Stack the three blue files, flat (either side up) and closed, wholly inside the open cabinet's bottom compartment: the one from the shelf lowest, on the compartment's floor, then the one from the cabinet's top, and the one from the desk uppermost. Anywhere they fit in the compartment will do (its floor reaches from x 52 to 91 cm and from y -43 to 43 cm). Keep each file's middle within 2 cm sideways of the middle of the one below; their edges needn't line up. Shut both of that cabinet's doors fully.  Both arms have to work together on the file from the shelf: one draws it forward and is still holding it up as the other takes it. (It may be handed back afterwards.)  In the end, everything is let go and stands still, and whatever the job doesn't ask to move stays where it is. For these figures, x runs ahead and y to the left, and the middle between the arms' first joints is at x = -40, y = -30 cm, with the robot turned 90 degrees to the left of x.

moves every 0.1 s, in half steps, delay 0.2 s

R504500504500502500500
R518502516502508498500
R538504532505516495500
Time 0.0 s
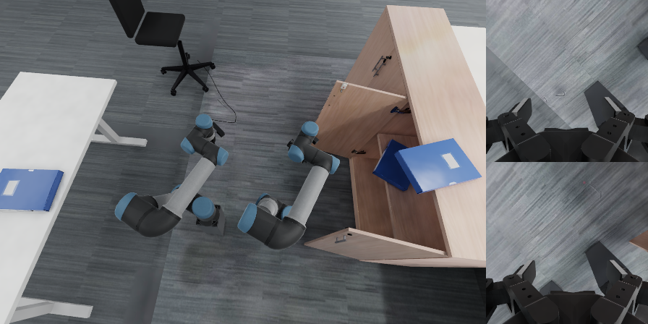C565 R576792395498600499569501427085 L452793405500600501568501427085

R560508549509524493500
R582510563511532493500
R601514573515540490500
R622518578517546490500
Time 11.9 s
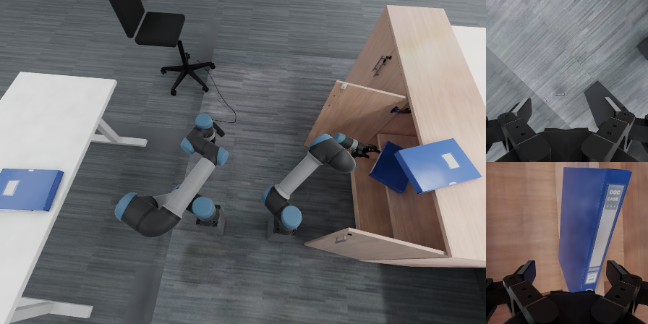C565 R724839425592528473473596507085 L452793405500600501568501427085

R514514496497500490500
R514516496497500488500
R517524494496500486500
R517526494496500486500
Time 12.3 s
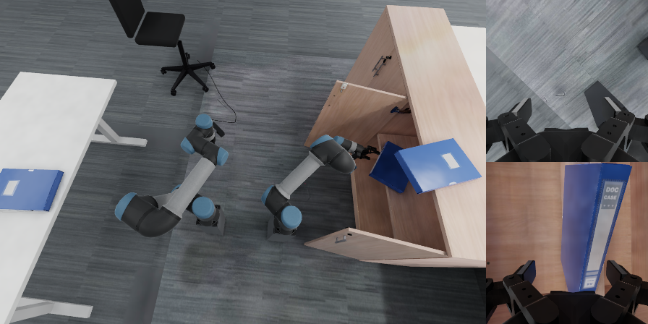C565 R727843424594521473480598505085 L452793405500600501568501427085

R514516496497500490500
R514516496497500490500
R515518494497500490500
R519524494496500486500
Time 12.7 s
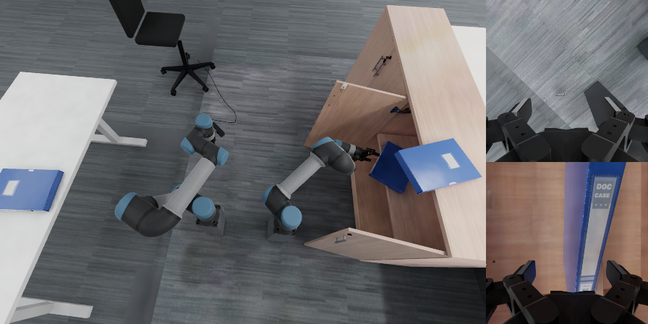C565 R729847423595513473488599503085 L452793405500600501568501427085

R519524494496500486500
R521520493497502488500
R523518491497502490500
R525516491499500492500
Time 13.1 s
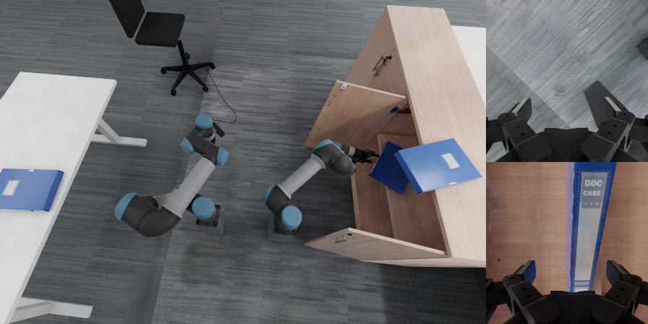C565 R732851422596505473495600501085 L452793405500600501568501427085

R517512494
R519506494
R523502493
R529504491
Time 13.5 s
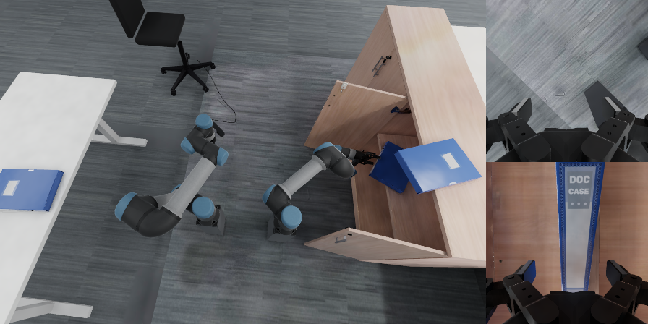C565 R736854421596501473499600500085 L452793405500600501568501427085

R521502493
R519502494
R518502496
R519502494
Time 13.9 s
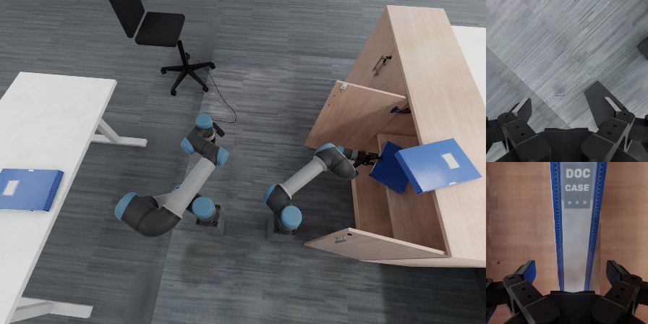C565 R740855420596501473499600500085 L452793405500600501568501427085

R518502496
R517502494
R514502496
R508500497498500498460
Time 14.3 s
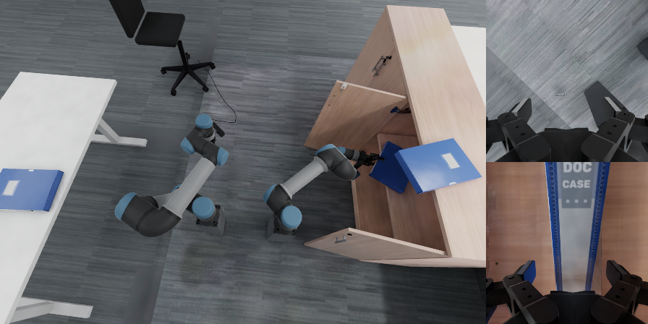C565 R743855419596501473499600500085 L452793405500600501568501427085

R504498500498500498460
R502498500500500500460
R502498500500500500460
R502498500500500500460
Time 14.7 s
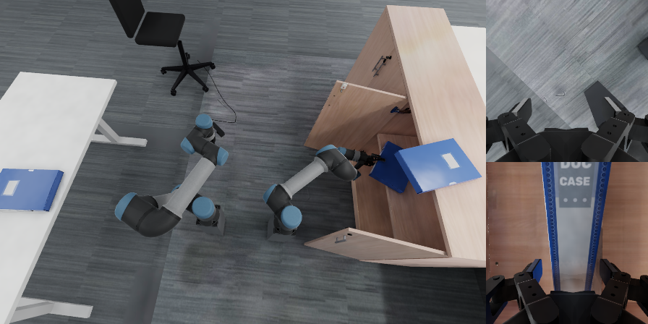C565 R744855418596500473500600500056 L452793405500600501568501427085

R502496500500500498460
R500498500500500500464
R500498500500500500464
R500498500500500500464
